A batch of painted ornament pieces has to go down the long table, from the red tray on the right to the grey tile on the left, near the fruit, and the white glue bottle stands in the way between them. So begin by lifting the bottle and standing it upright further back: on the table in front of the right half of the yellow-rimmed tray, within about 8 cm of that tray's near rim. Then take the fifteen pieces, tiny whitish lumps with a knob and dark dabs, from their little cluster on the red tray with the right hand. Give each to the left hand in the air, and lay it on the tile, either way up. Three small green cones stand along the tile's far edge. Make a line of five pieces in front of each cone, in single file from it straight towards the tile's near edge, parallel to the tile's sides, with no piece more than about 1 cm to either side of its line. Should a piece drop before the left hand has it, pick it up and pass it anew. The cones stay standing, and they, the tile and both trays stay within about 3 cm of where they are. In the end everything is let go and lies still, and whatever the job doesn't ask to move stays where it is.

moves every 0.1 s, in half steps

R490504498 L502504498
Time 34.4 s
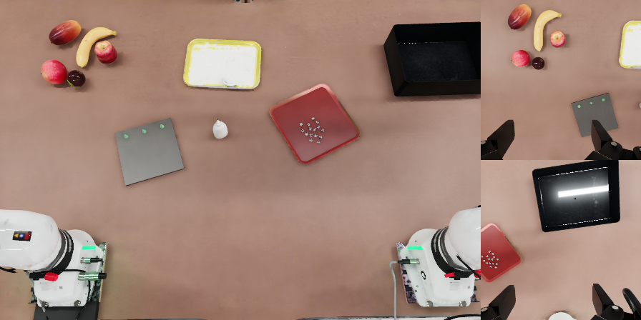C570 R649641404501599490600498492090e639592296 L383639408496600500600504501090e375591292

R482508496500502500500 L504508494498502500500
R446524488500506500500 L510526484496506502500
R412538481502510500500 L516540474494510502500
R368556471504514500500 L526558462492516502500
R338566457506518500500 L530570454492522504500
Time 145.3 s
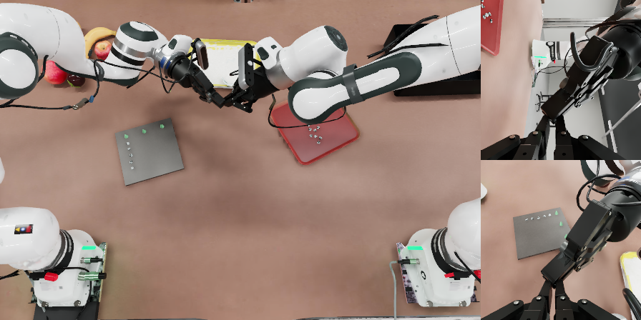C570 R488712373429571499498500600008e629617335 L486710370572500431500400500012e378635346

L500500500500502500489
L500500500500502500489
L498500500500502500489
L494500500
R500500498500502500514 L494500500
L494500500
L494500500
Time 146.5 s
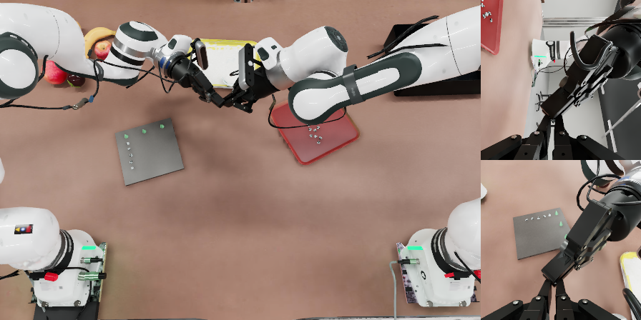C570 R488712372429570499498500600014e630617335 L486710370572500431500400500009e378635346

R516504500498500498511 L482504500
R530506498 L468506498
R566518498496504486500 L438516496506504510491
R596528497494506476500 L412524491510506520491
R628540493490512452500 L386534487520512540491
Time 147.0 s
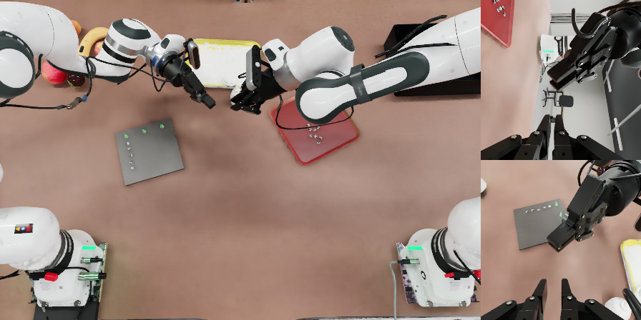C570 R496715372433574497500503600020e632615332 L477714371570508429507400496009e376632344

R648544491486516434500 L370540481526518556491
R658544491487522416500 L366542477532522572491
R662540497487524408500 L368542475538522580491
R656534503489526404500 L374548473541522586491
R644528509489524404500 L378554471543524588491
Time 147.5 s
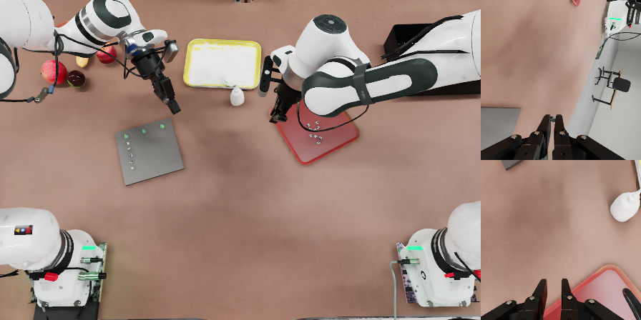C570 R527727367480597490517514598020e626604319 L449723370543551426546417470009e378618334

R636540513487522406500 L378564469543524588491
R630556513483522410500 L378572471543524586491
R620580515481522412500 L382584471543522584491
R606600515477524412500 L386594473544522582491
R576608514476522418500 L408594473542520576491
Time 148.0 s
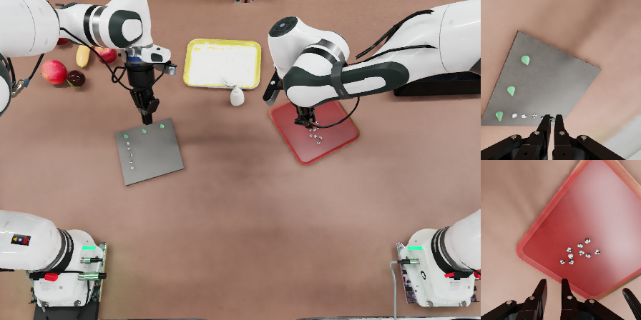C570 R554735366536591478539506592020e614611323 L424736367491581442573465441009e386607323

R550610516476520424500 L430590476538520570491
R520594520482514442500 L460574480530516554491
R502574522486508456500 L482560484524512540491
R492546522492504474500 L496546492514504522491
R492524520496500484500 L500538496508500510491
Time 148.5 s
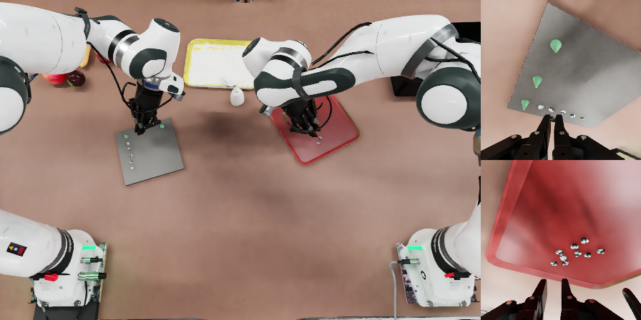C570 R559749366559573465549502587020e601632336 L417744365461582458571498430009e393607320

R496508518500498492500 L502534500
R500502516500496494500 L502530500
R502502514500494494500 L504530498
R504504510500494494500 L508528496
R504506510500494494500 L508528496
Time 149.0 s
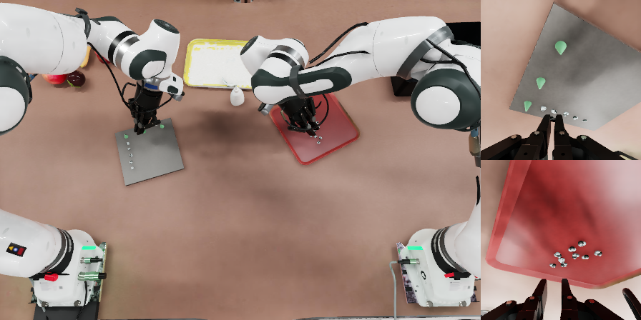C570 R559749367560572464550501586020e600635336 L416746365460582459572500430009e393607320

R504506508500494494500 L508526494
R502508508500496496500 L506518494
R498508506 L506510496
R498508504
R500506504 L502494502
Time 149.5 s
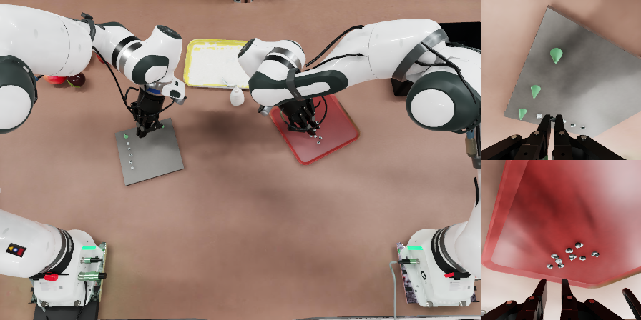C570 R559749368562571466549499587020e598636336 L417749364460582458572500431009e394609322

L502494504
L500494504
L500494504
L500494504
L500494502
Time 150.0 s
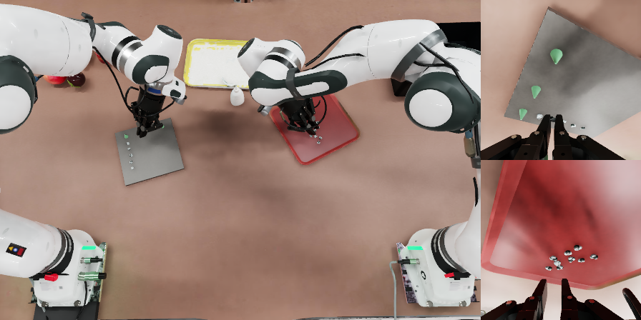C570 R559750368562571466549500587020e598637336 L417749364460582459572500431009e394609322

R500496498 L500494500
R500496498 L498494500
R500496498 L498496498
R500496498 L498496498
R500496498 L498496498
R500496498 L498496498
R500496498 L498496498
R500498498 L498496498
R500498498 L498496496
L498498496
L498498496
L498500496
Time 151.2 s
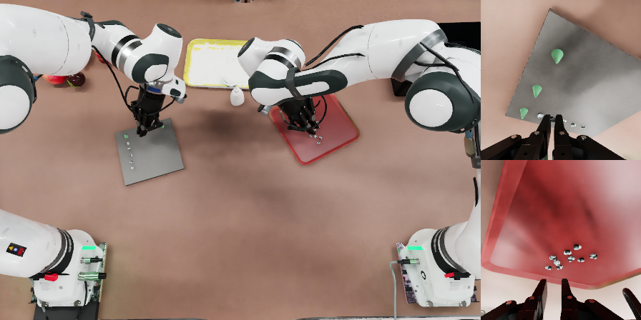C570 R559750369562571466548500587020e598637336 L417748365460582459572500431009e394609322

R502500496
R502504496 L498502498
R502506496 L498506498
R502518496498500500500 L500514498
R502528494 L500522498
R502538494496500502500 L500530498
R502546496 L500538500
R500546498 L502542504
R500544502 L504544506
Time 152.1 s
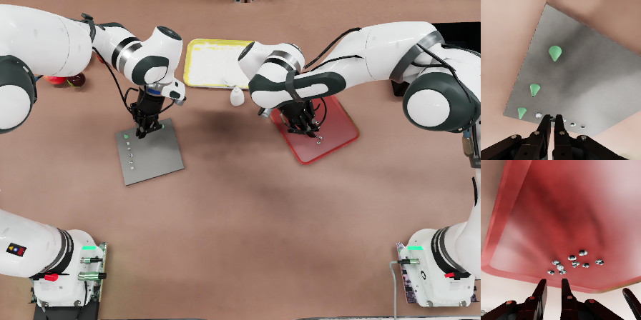C570 R559753367562570465548502588020e598638337 L417750364460581458572500430009e394609322

R500540506 L504546508
R500538508 L504546508
R498536508 L504544510
R498534510 L504540510
R498530510 L504536510
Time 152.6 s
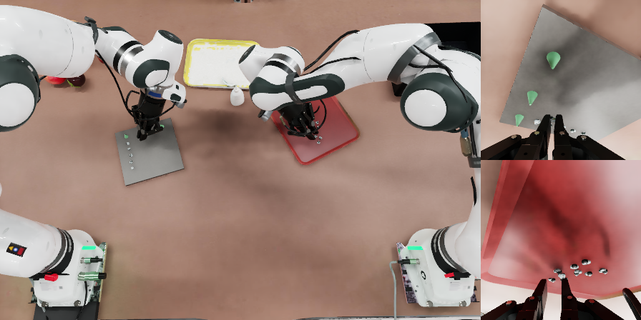C570 R559755366562570464548502588020e598640338 L417753363460581458572500430009e395610324

R498528510 L504534510
R498526510 L506530512
R498524512 L506530512
R498524512 L504528512
R498524512 L504528512
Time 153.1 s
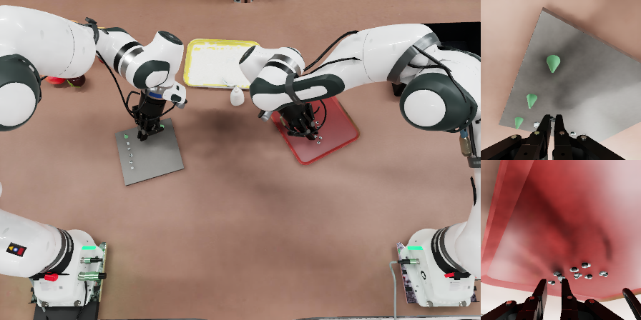C570 R559757367561570464548502587020e598640338 L417754364460582458572500430009e395611324

R498520510 L504526510
R498514506 L502518508
R496506504 L502510508
R496502504 L504500506
R496502504 L504496504
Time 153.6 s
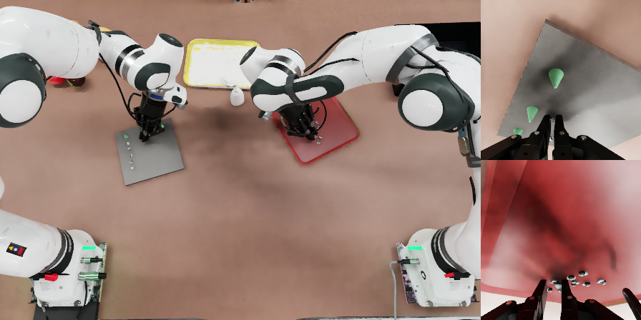C570 R560758368561571464549502587020e597641338 L417757365461582458572500431009e395613326

R496502502 L502494502
L500494498
L500496496
L498496496
L498496496
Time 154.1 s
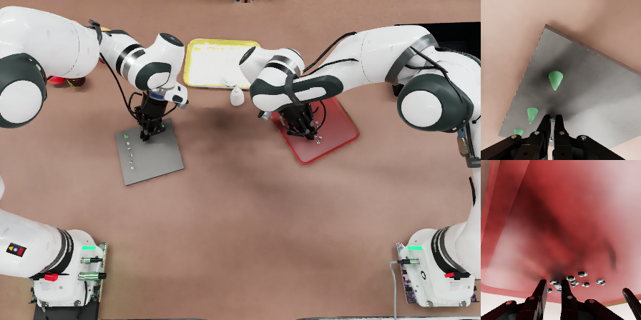C570 R559759368561571465548502588020e597641338 L418757365461582459572500431009e395613326

L496496496
L496496496
L496496496
R500502498498500500480 L496496496500500502514
R500502498498500500480 L498496496500500500508
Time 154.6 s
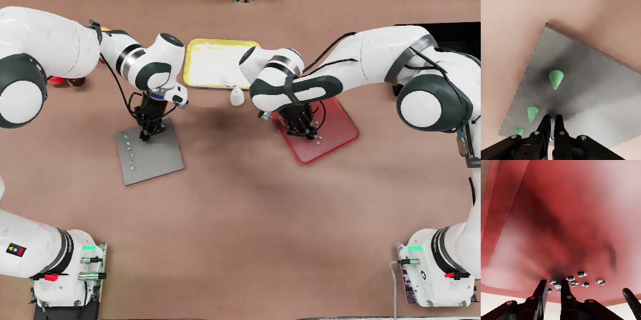C570 R559759368561571465548502588013e597642338 L417757365460582459572500431012e396613326

R500502498498500500481 L498496498500500500508
R500502496498500500492 L498496498
R500498496500500500492 L498490498
R500492496500500500492 L500484498
R496470496 L506460500498500498500
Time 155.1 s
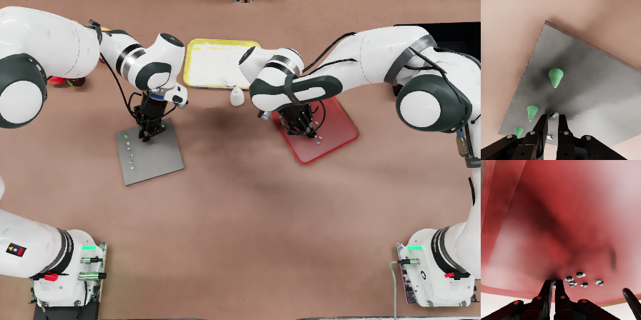C570 R559759368561571465548502588008e597641338 L417757365460582458572500431016e395612326

R492446496500500502492 L514438500498500496500
R470412498502496514492 L540414504492494480500
R452380498506494524492 L568400504484490466500
R422364498512490546492 L596400507474484444500
R402364493516486566492 L612406511466478428500
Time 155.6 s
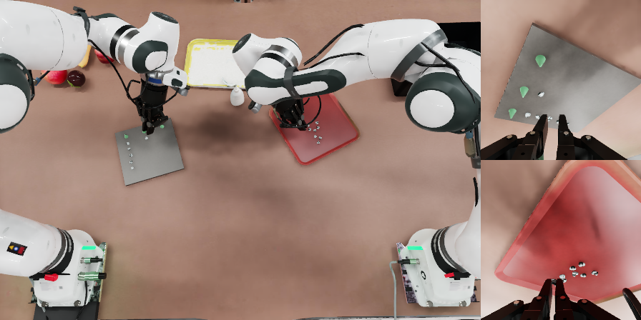C570 R547748371552581471542505590008e599634335 L426742365474583451575485435016e392608322

R396376485518484582492 L622416515461474416500
R404388479519482588492 L628424517457472410500
R410400475521480590492 L634428521457472406513
R416408475521480588492 L642434525455472404513
R414416475523480588492 L646438527455470404513
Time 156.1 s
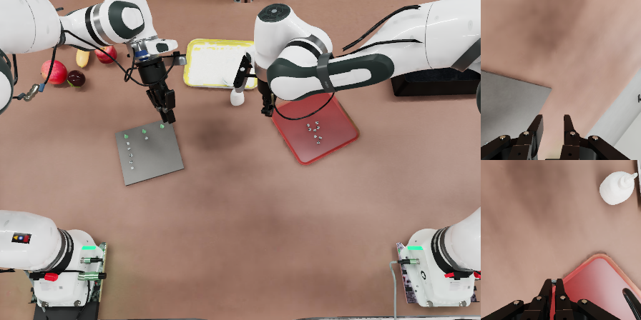C570 R518729374496599488522512597008e614614327 L448726365526567431563433460029e384611327

R412420477523480588492 L648440531455470402500
R408426481523482586492 L646438533457470404500
R408430485521482584492 L644434535457470404500
R416442489520486574492 L630436537463472414500
R418452492514486568492 L614440537466474422500
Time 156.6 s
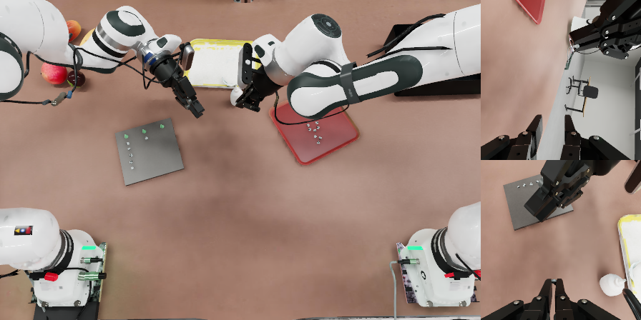C570 R498716374448585499503503600008e624609325 L470716366561527425527404488029e378623338

R436470490506492550492 L588454537476478440500
R452480490500496536492 L566462536484482456500
R474488492496498520492 L548470536492486470500
R488488492496500510492 L538472536496490478500
R498484494 L534476534498490484500
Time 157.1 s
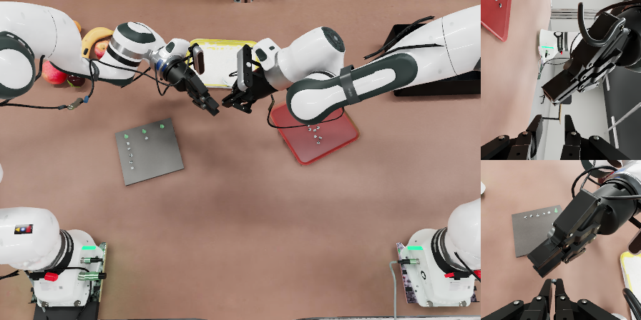C570 R488714373430571499497499600008e628618335 L482712367569505428506400500029e378632344

R504484494 L532480532500490486500
R506486492 L530484530498490488500
R508488492 L528488528498490488500
R510490492 L526490528498490488500
R512496494 L522492530498490490500
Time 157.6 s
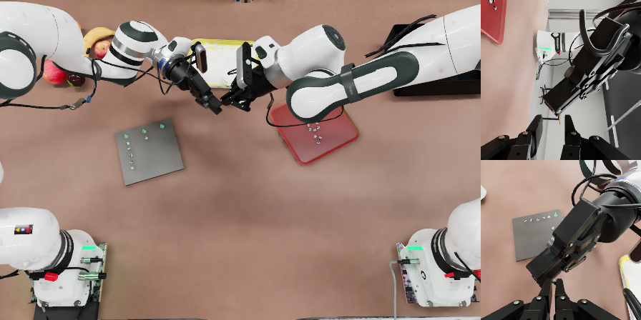C570 R487712373429570499497499600008e628618335 L484711367569504428505400499029e378633345

R512502492 L520492530498490490500
R510504492 L520492530498490490500
R508504494 L520492530498490490500
R506500498 L516494526500492492500
R504498502 L510498518500494494500
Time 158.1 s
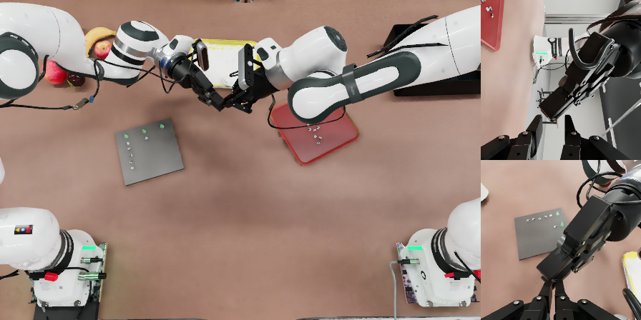C570 R488712372429570498498501600008e629618335 L486710369571501430502400500029e378634346

R502496502 L504498512500496496500
R502498502 L500498506
hold
hold
hold
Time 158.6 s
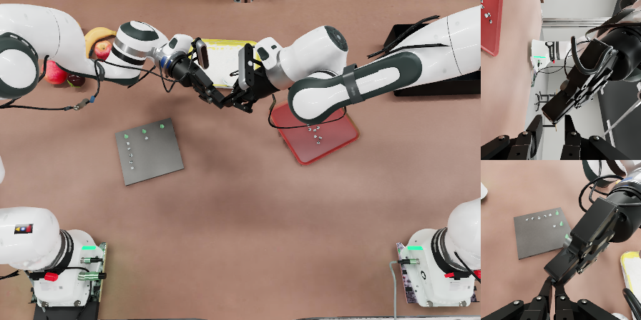C570 R488711372429571498498500600008e629617334 L486710371572500431500400501029e378636346

L500500496
L500500496
L498502496
L498502496
L498502496
L498502496
L498502496
L498502496
L498502496
L498502496
L498502496
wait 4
L498498498502500500470
L498500498502500500470
L498500498502500500471
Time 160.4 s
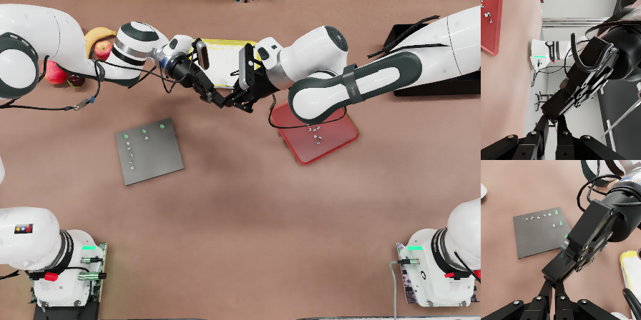C570 R489712372429571499498500600008e629617334 L487710371572499431500400501015e378636346

L498498500502500500485
R496498498 L500498500502500500492
R496498500 L500498500500500500492
L498498500500500500492
L494498500
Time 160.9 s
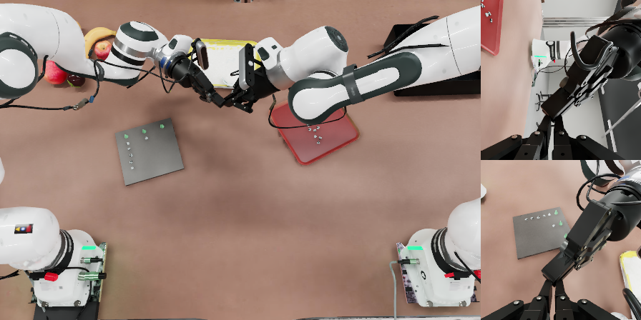C570 R489712373429571499498500600008e629617334 L486710370572500431500400500008e378635346

R498500500500500500514 L494498500
L494498500
L496500502
R500500502500500500490 L496500502
hold
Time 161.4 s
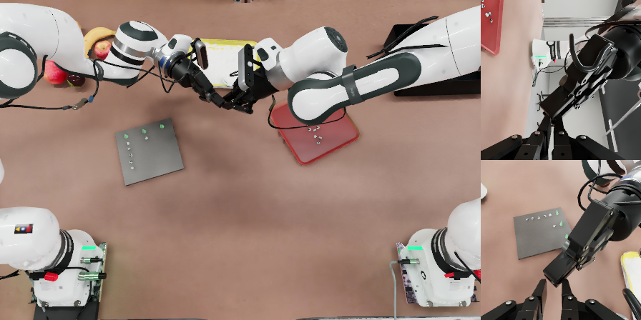C570 R488712372429571499498500600015e629617334 L486710370572500431501400500008e377635346

R500500504500500500504
R500500500500500500514
R502500500500500500513 L496500502
R516502502 L484502500
R530506502498500498500 L472504496500502500492
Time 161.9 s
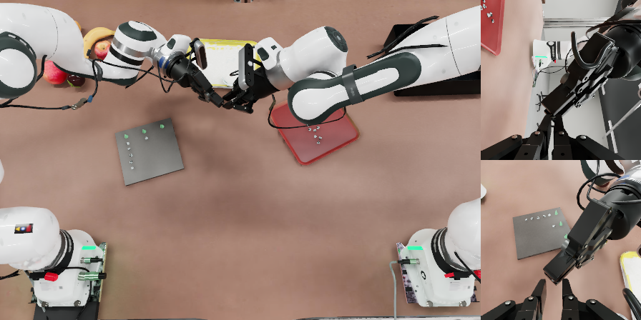C570 R488712372429571499498500600022e629617334 L485710371572501431501400500008e377635346

R568518504494506488500 L440516490506506510492
R602528505490508478500 L412524483510510520492
R636538501482518458500 L382534475522518542492
R658540501476524442500 L368540469530522558492
R672540501472532424500 L362540467536526574492
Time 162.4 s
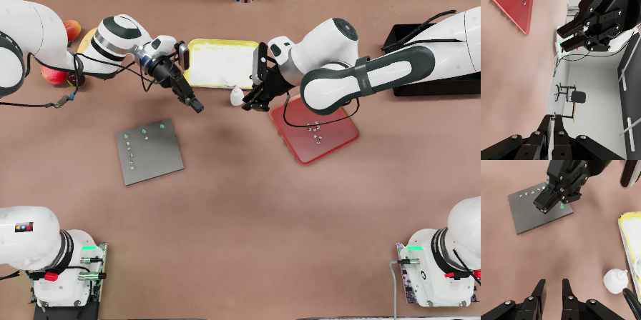C570 R505720375443582494507513599022e633613331 L467718369565520427518402490008e375627341

R678540505473536414500 L364542465539528584492
R672532513475538410500 L370548465543528590492
R662526517475538412500 L374554465545528592492
R656532521473538412500 L374562467545528592492
R654544525471536414500 L374568469545528590492
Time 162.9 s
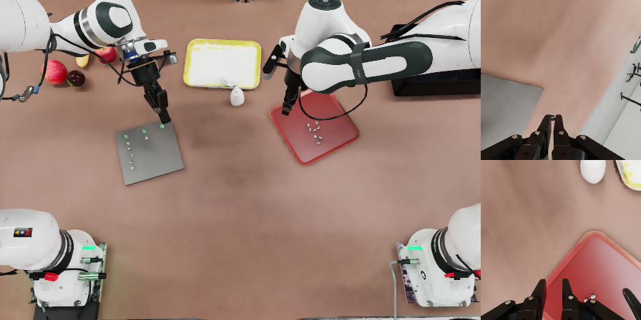C570 R537728375492598481540520589022e624607322 L441727364527566430561432459008e381610327

R650564529469536416500 L378578471545528588492
R640584533467536416500 L382586475545528588492
R618598531464536420500 L406586479542526582492
R598606531464534422500 L428582486540524574492
R564596528470528434500 L460566496532518556492
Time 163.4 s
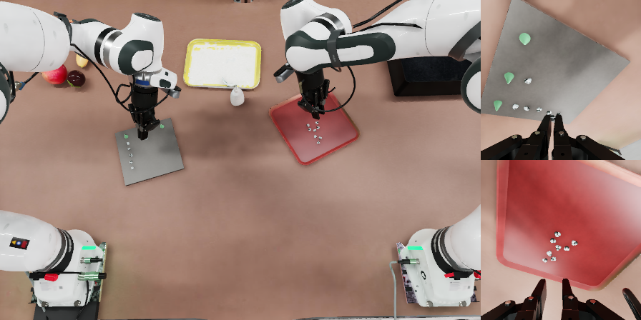C570 R561738376531586459566511574022e615620334 L421741359478582447574479436008e388605318

R538580528476522444500 L480552504526514542492
R516554526486514460500 L494536514518508526492
R508530524494508474500 L500530520512504516492
R506508522500502486500 L502524522508502508492
R510492520502498492500 L504522522506500506492
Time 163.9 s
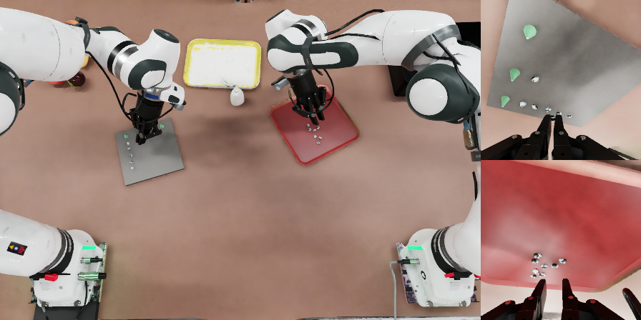C570 R563751378544571445576503565022e605643343 L418746357462582457572497431008e392605317

R516486516502496494500 L506520520506500506492
R518486514502496494500 L508520518506500506492
R518490510502496494500 L510518514
R518492508502496494500 L510512512
R514494506502496494500 L508506512
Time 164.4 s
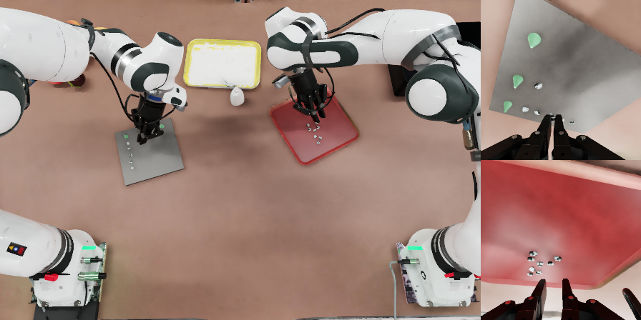C570 R564750379545571446576502565022e605643343 L418748358460582459572500431008e393606319

R510496504 L504500510
R504496502 L500496506
L498494500
L496494496
L496494494
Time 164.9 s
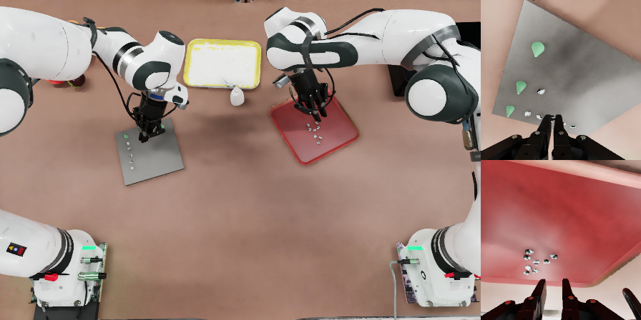C570 R565750380547571447575500566022e604643343 L419749360460582459572501431008e394607320

L496494494
L496494494
L498496496
L498496496
L500496498
L500496498
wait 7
R500502500 L500500498
R500504500 L500504498
R500514500498500502500 L500512498
R500522500 L500522498
R498532500 L500530498
R496542500 L500538498
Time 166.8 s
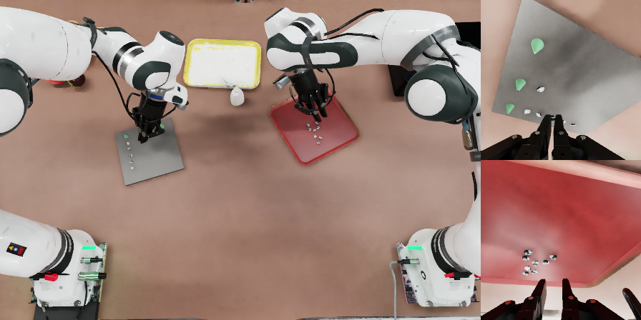C570 R566750380547570447575500566022e604644343 L419749359460582459572501431008e394607320

R494544500 L500542498
R492544502498500504500 L502546502
R492538506 L502546504
R490530508 L502546504
R490526510 L502544506
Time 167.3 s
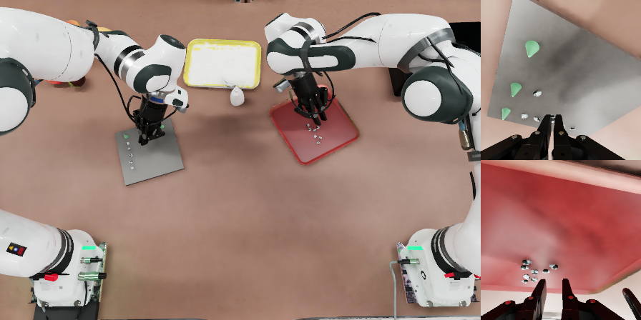C570 R566754379547570446575500566022e604646344 L419751358459581458572500430008e394608321

R490524508 L502542506
R492524508 L502538508
R492526508 L502536508
R492526508 L502532508
R492528508 L502530508
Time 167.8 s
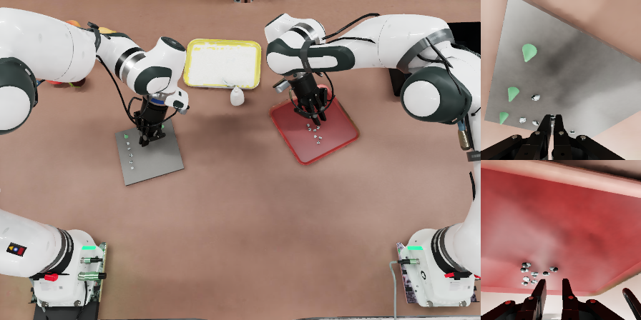C570 R566755379547570446576500565022e604647344 L419753358459581458572500430008e395609322

R492528508 L502530508
R492528508 L502530508
R492526508 L500526506
R492526508 L500518504
R492524508 L500510504
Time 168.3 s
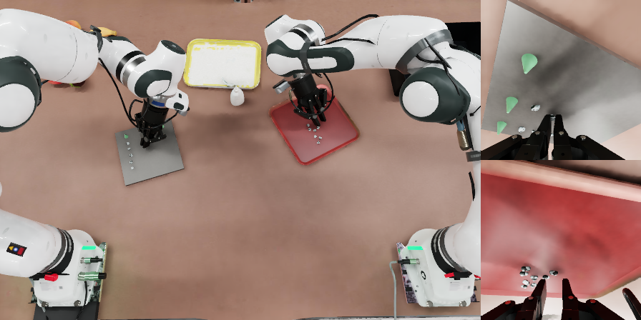C570 R566756379547570445576500565022e604647344 L419756358460582459572500431008e395611324

R492524508 L502500506
R492522508 L504496506
R492522508 L504494504
R492520508 L502494502
R492520508 L498496498
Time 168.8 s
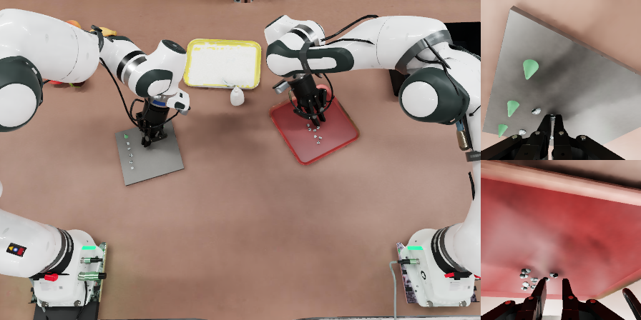C570 R566757379546570446576500565022e604648344 L419757359460582459572501431008e395611324

R492518506 L496496498
R496514504 L496496498
R498508502 L496496498
L498496496
L498496496
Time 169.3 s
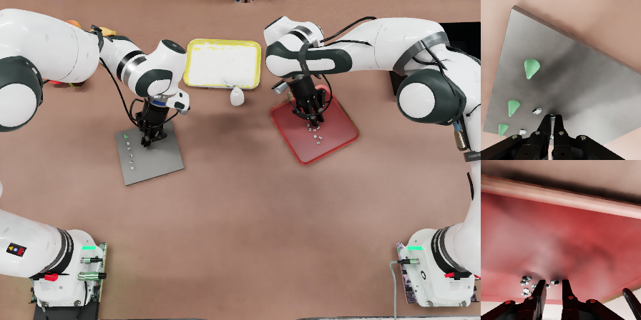C570 R565758380546570446575501566022e603649344 L419757359460582459572501431008e395611324

L498496496
hold
hold
hold
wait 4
R500502502500500502478 L500498500500500500514
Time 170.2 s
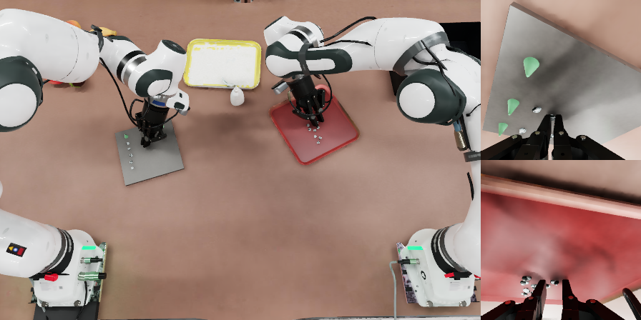C570 R565758380546570446575502566022e603649344 L419757359460582459572501431008e395611324

R500502502500500502478 L500498500500500500509
R498502500500500502479 L500498500500500500509
R496502494498502502492
R496498494500502500492 L502492500
R496494494500502500492 L502486500
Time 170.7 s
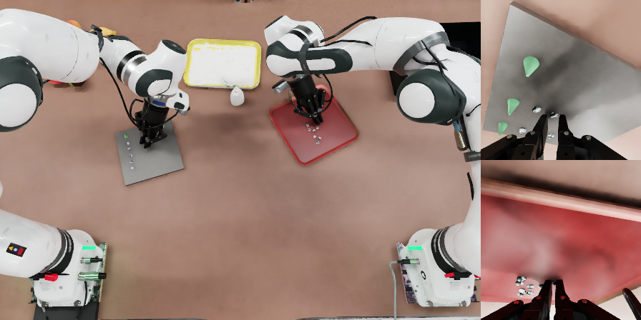C570 R565759380546571446575501566008e603649344 L419757359460582459572501431017e395611324

R492470494 L508462502498500496500
R488446494500500502492 L514442502498500494500
R466412490504496512492 L536420504490496480500
R446380486508492522492 L558408506484490468500
R416366477518482542492 L582410510474484448500
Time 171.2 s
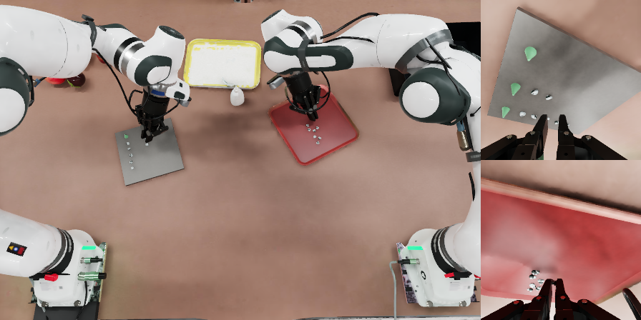C570 R561755382544574449573503568008e603647343 L422747360464582456573496432017e394607320

R400362465524476556492 L596416519468478434500
R396370451528470568492 L606428523462474422500
R402380443530468572492 L612434527460474418500
R410394439532466574492 L618440529459472414513
R414406439532464576492 L624444531457472414513
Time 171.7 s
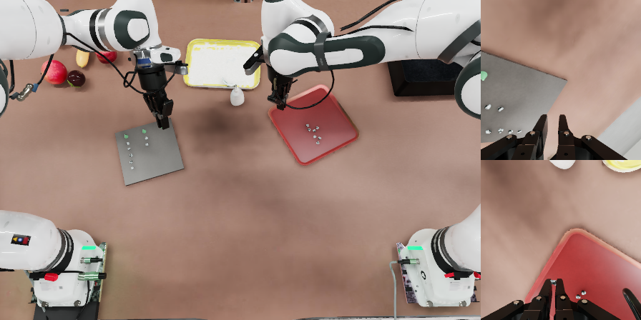C570 R528734382505597476548518586008e612621333 L443728362513575435569446451022e385607322

R416416441534464576492 L630450533457472412512
R414422445534466574492 L632454537457472412500
R412426449534466574492 L634452539457472410500
R408430453534466574492 L632448543457470410500
R410436459532468570492 L624448543459472414500
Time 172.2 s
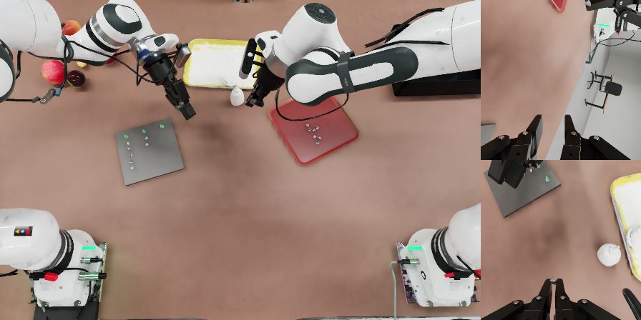C570 R503719377455589496514512598008e623610326 L465717365555537425536409480029e379618334

R410444465530470566492 L616450545462472420500
R422460470520476552492 L596460543470476434500
R432472474510482542492 L578468540476480448500
R454486480502490526492 L558478536484484464500
R474492484498494514492 L544486532490488476500
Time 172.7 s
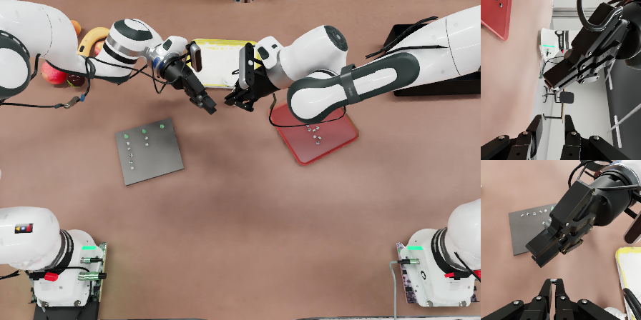C570 R489713374430572501499498600008e628616333 L480711367569506428506400498029e377631344

R488492486496498506492 L536490530496490484500
R496488488 L532492528498490488500
R500488488 L530496526498490490500
R502490486 L528500526498490492500
R502492486 L526504524496490492500
